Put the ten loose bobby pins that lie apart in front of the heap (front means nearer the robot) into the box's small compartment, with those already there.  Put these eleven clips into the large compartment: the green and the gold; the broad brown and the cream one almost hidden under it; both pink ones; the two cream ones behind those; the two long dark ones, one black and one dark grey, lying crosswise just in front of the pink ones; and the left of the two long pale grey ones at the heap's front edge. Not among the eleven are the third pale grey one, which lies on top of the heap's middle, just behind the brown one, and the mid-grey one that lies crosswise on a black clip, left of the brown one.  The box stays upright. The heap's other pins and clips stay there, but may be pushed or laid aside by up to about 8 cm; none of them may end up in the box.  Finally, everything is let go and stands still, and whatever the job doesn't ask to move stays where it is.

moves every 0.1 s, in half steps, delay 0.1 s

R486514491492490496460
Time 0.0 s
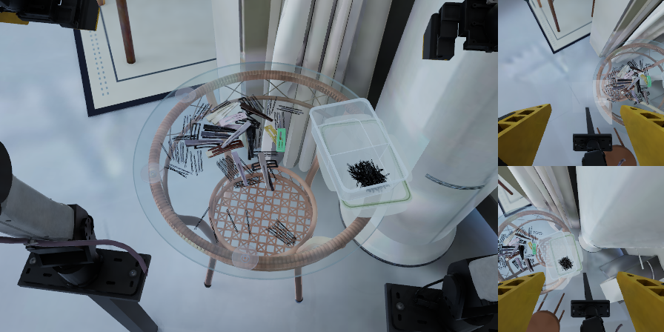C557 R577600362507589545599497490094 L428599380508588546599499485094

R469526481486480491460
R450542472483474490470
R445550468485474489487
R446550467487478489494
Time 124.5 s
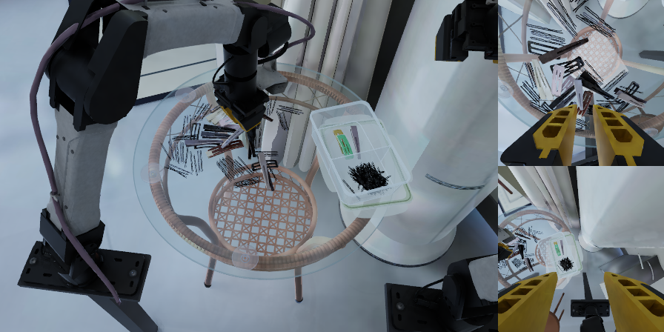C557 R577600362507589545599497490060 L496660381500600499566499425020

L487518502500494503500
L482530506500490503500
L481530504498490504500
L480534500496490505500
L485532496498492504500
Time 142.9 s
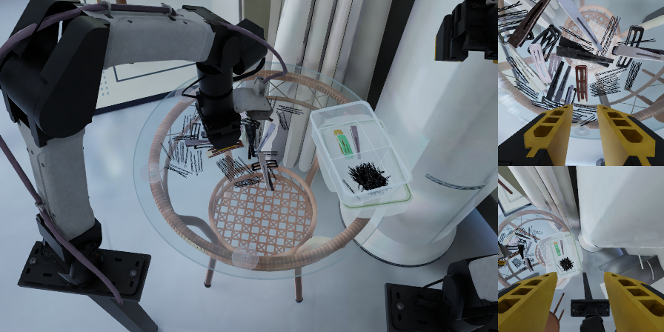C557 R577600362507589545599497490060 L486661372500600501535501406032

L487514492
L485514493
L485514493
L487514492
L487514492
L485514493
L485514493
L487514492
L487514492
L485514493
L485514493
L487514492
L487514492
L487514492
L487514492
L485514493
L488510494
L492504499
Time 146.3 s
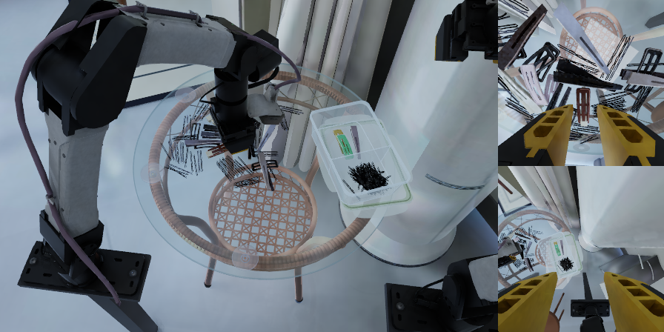C557 R577600362507589545599497490060 L491669375499600499537500407032

L502516499
L497518500
L493520498
L496514498
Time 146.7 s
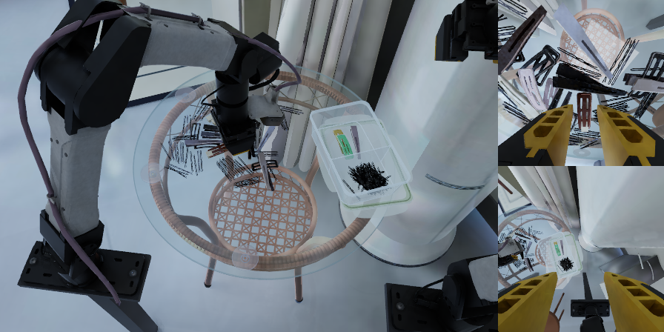C557 R577600362507589545599497490060 L492671376499600500538500407032

L498508497
L498504497
L498504497
L499504498
L499504498
L499504498
L499504498
L499504498
L499504498
L499504498
L499504498
L499504498
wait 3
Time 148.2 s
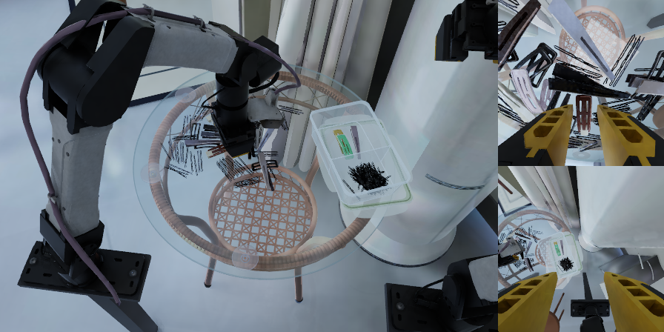C557 R577600362507589545599497490060 L491672376499600499538500407032

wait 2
L502500499500500500495
L502500499500500500495
L500500500500500500494
L500500500500500500494
L500500500500500500494
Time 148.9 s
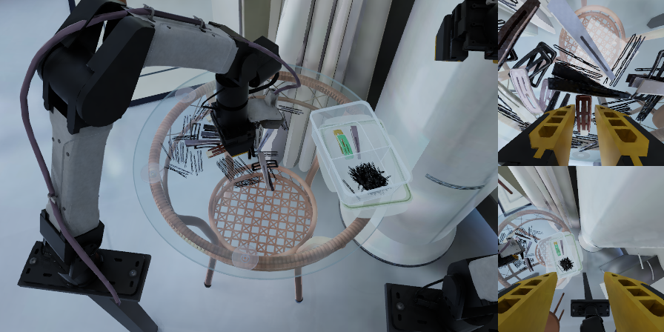C557 R577600362507589545599497490060 L491672376499600499538500407024

L500500500500500500494
L500500500500500500494
L502500499500500500494
L502500499500500500495
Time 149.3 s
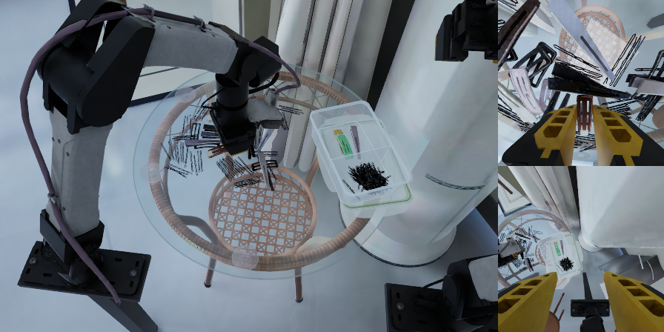C557 R577600362507589545599497490060 L491672376499600499538500407019

L500500500500500500495
L501478502500500500507
L502456503
L513432508
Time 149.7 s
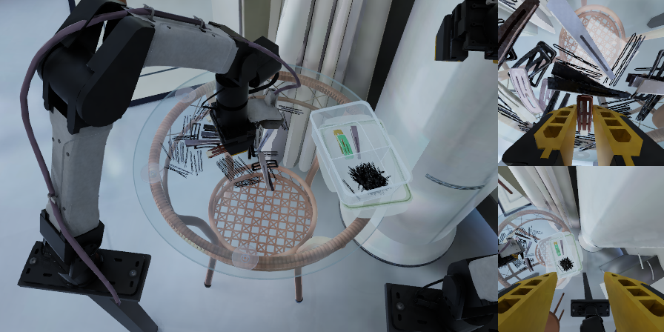C557 R577600362507589545599497490060 L491672375497600498538499408019

L531410519507500492500
L545412524510500490500
L546424519510500490500
L537446513509500491500
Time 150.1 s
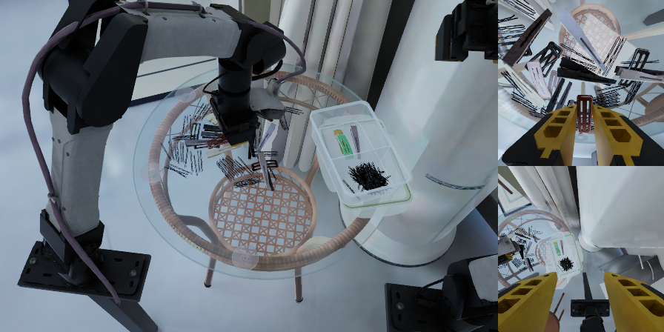C557 R577600362507589545599497490060 L492664375496600496539498408019

L524466510507500492500
L516476508504500495500
L513476508504500495500
L514476509505502496500
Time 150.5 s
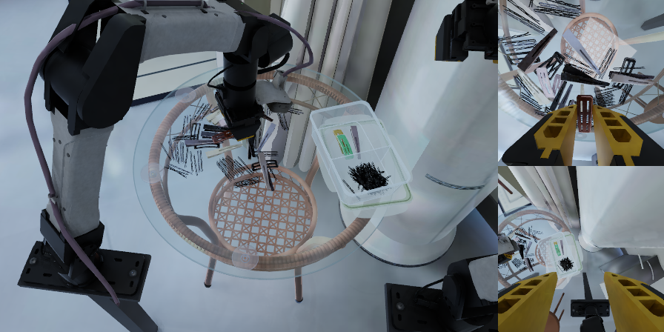C557 R577600362507589545599497490060 L494661376497600497539499408019

L514478509506502495500
L514478509506502495500
L513480508504502495500
L513480508504502495500
L514480509504502495500
L514480509504502495500
L514480509506502495500
L514480509506502495500
L513480508505500496500
L512480506504500495500
L513480508504502495500
L513480508504502495500
L514480509504502495500
L514480509506502495500
L514480509506502495500
L513480508505502496500
L512480506504502495500
L514480509504502495500
L513480508504502495500
L514480509505502494500
L528454512507502490500
L544428513511502485500
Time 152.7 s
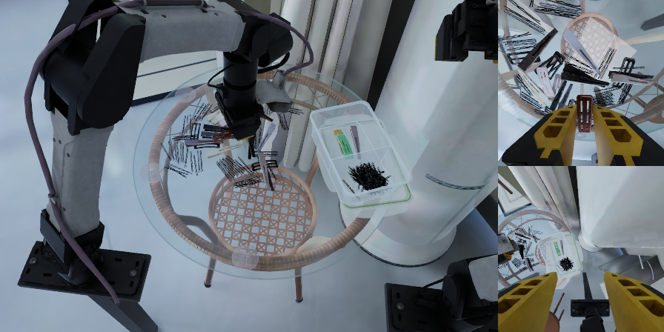C557 R577600362507589545599497490060 L494660376497600497539499408019

L583410516515502479500
L611406513515500477500
L620430509512500476500
L608460503507498480500
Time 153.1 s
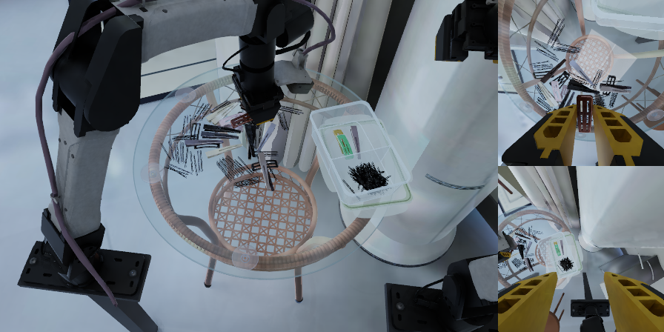C557 R577600362507589545599497490060 L507649378505600505537503407019

L598478498504496485500
L568480498502496489500
L570478498505498484500
L579476499507498480500
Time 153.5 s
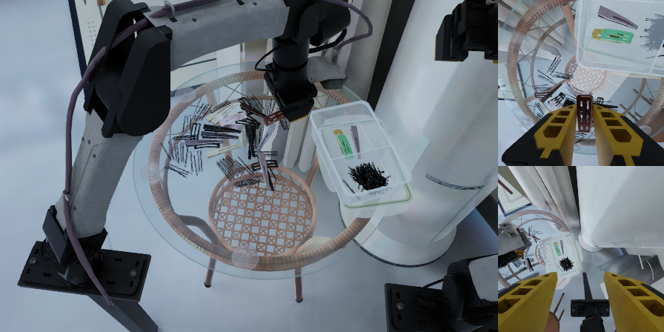C557 R577600362507589545599497490060 L520648379510599508538503408019

L596476499510500476500
L575480497506500481500
L574480496507500480500
L584478500511498475500
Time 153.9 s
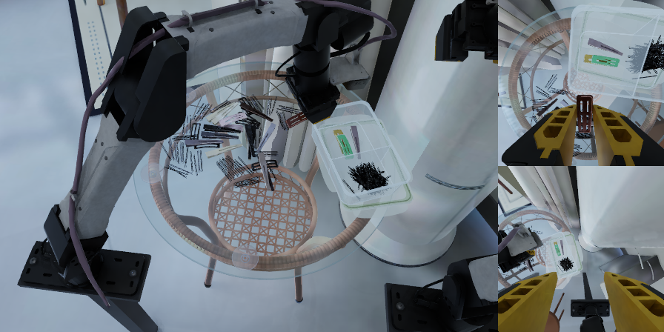C557 R577600362507589545599497490060 L531648378517598512538504408019

L600476501514498468500
L572478494509500479500
L565492494507500482500
L574502503509500479500
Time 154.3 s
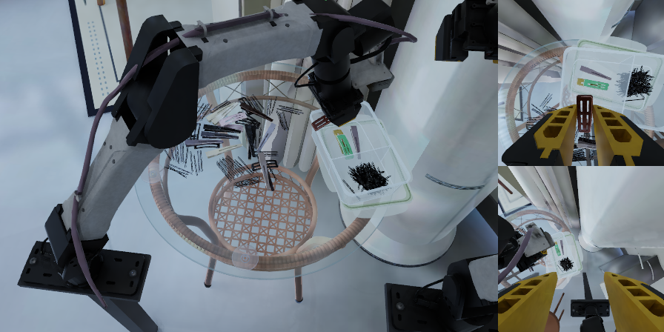C557 R577600362507589545599497490060 L543649378528594517539505408019

L584508503510500476500
L556528496505500489500
L531540495499500498500
L517540500
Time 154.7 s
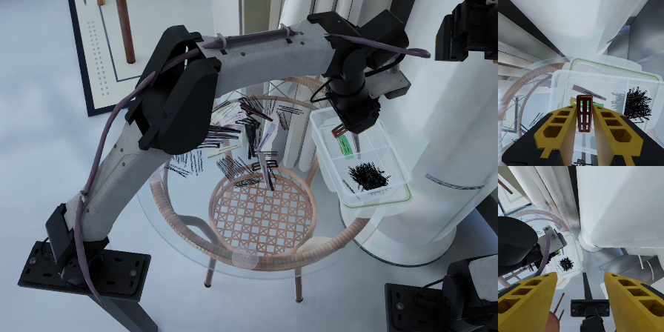C557 R577600362507589545599497490060 L553655378535592520539505408019

L512528503500498500500
L506526501498500504500
L503528498496500508500
L504524499496500508500
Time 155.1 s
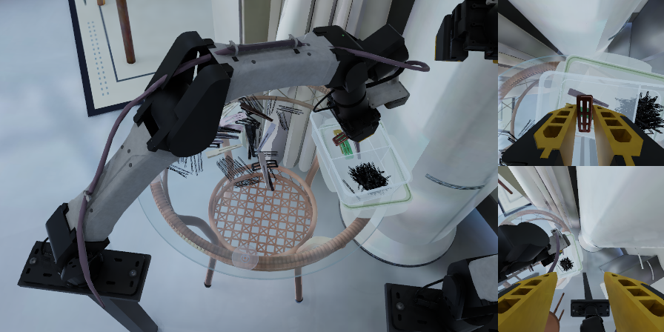C557 R577600362507589545599497490060 L554662378533593518539504408019

L512506503
L516492505502500499500
L515490504
L512482503
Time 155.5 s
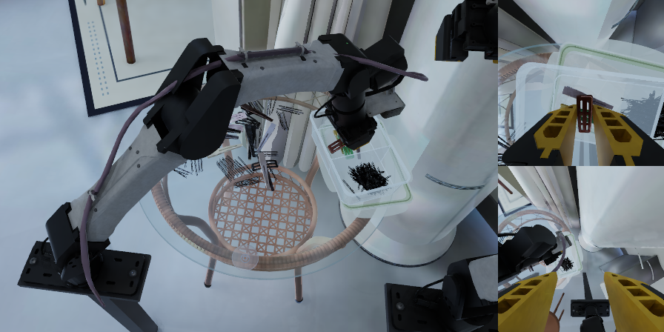C557 R577600362507589545599497490060 L553667378529594516539504408019

L511476502
L512476503
L514476505504500495500
L512478503504500495500
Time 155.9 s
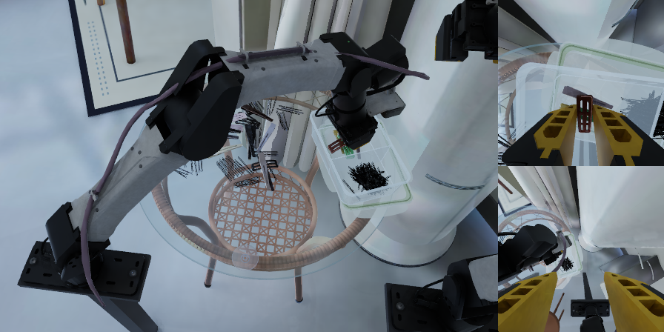C557 R577600362507589545599497490060 L553666378528595515539503408019

L512480503
L512480503
L512480503
L512480503
L512480503
L512480503
L512480503
L512480503
L510482503
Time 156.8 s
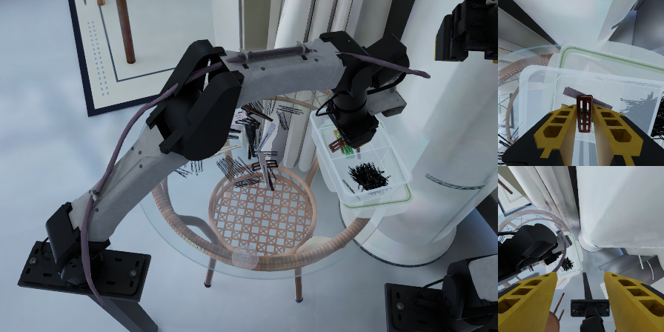C557 R577600362507589545599497490060 L554665378528595516540504408019

L506488501
L504492499
L504492499
L504492499
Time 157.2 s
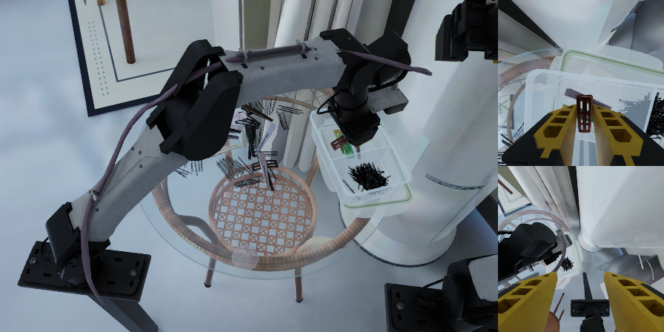C557 R577600362507589545599497490060 L554664378529594516540504408019

L504494499
L504494499
L504494499
L504494499
L504494499
L503496500
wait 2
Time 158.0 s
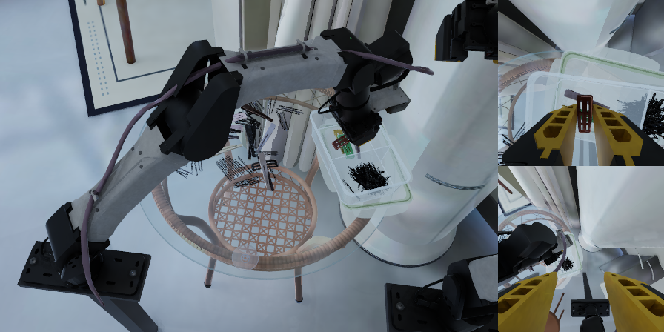C557 R577600362507589545599497490060 L555664378530594517539504408019

hold
L498498501500500500514
L500498500500500500509
hold
hold
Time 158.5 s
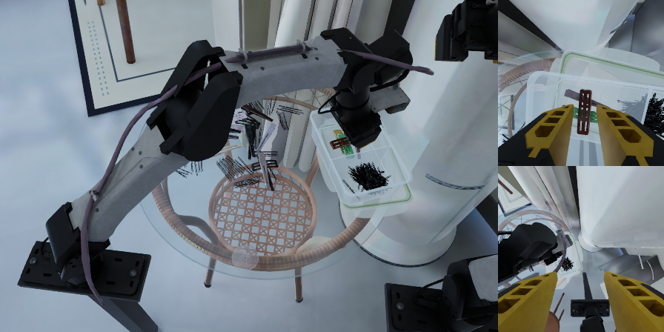C557 R577600362507589545599497490060 L555664378530594517540504408029

hold
hold
hold
L501464502506500491500
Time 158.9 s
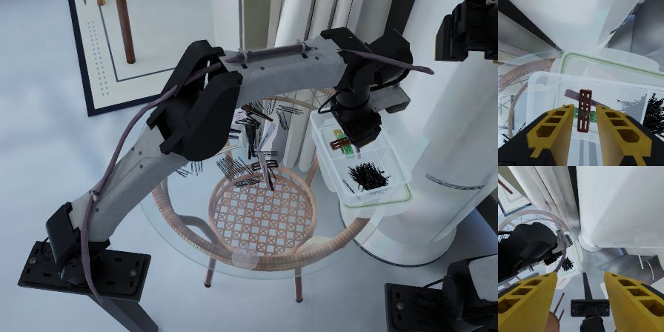C557 R577600362507589545599497490060 L555664378530594517540504408028

L504428502510500483500
L490382500512500479500
L476336498514500475500
L481350501512502476500
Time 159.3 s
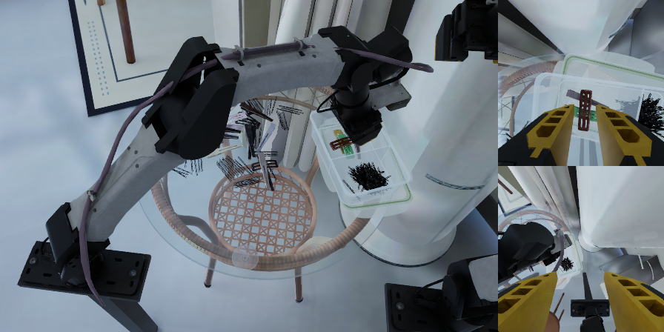C557 R577600362507589545599497490060 L555659378533592519540504408028

L456394500506502491500
L426450494497502510500
L403480496490502520500
L426476504494502512500
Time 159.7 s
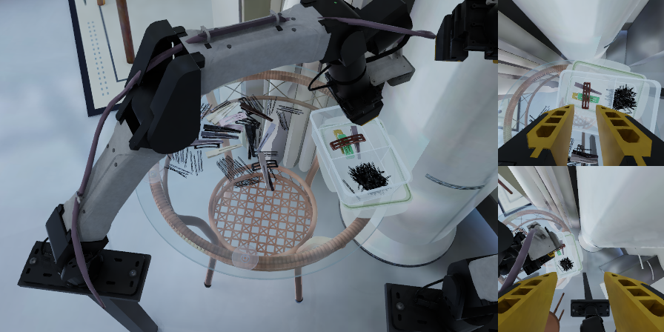C557 R577600362507589545599497490060 L549645377535591520540505408028

L428468506494502509495
L418470500494504512495
L404476494491504514494
L430476499493504508500
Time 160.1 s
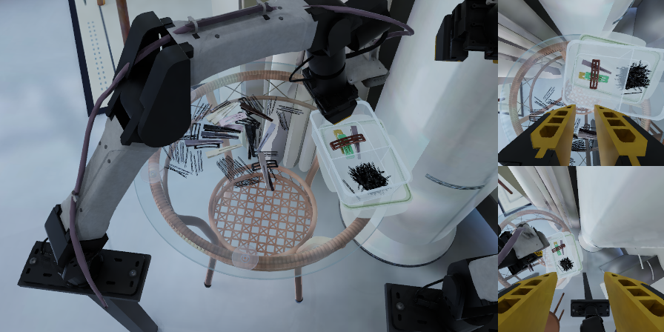C557 R577600362507589545599497490060 L537646377524596516540505409022

L429478497495504506500
L421482493495504506500
L403484489491504509500
L426478494495504504500
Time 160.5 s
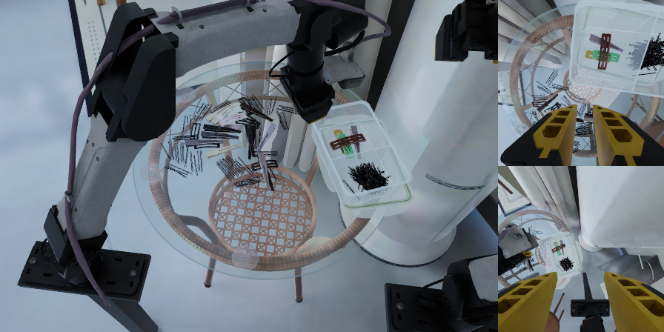C557 R577600362507589545599497490060 L526647377515598512540504409020

L428480493496504501500
L420486489494506502500
L407490488494506505500
L432484495
